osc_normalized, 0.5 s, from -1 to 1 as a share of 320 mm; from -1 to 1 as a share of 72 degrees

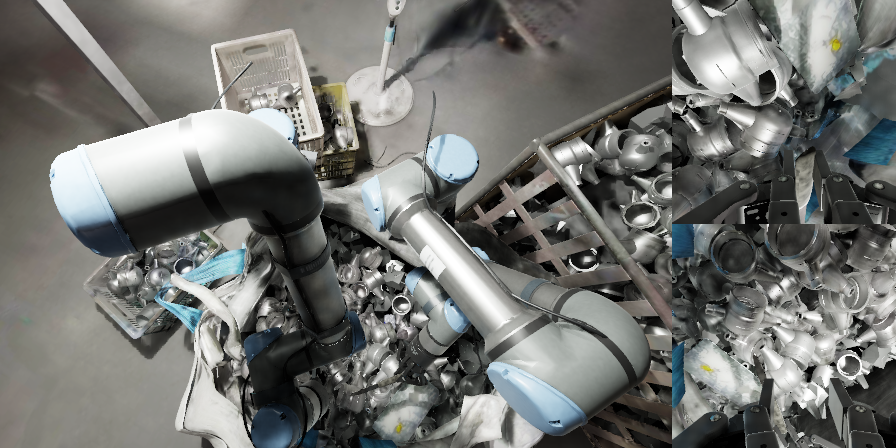R 529 11 648, -7 25 -97, -97 -26 0, 39. L 491 214 511, 62 -27 -74, 77 39 51, 15. Camera 368 6 1542, -28 -5 -96, -16 99 0

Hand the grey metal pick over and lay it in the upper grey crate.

[0.000, 0.000, 0.000, 0.000, 0.000, 0.000, 0.09, 0.044, -0.313, 0.189, 0.045, -0.056, -0.138, 1.00]
